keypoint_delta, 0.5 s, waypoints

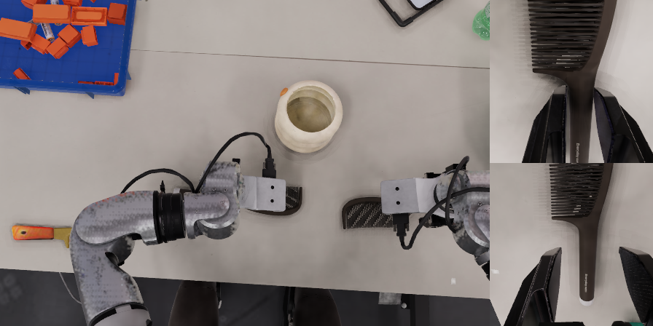R 284 784 90, 0 100 -1, 0 1 100, 45. L -26 819 105, 0 100 0, -9 0 -100, 19. Camera 835, 0 98 20, 100 0 0

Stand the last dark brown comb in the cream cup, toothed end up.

R500500500500500495501500504 L508370517576487573558482533
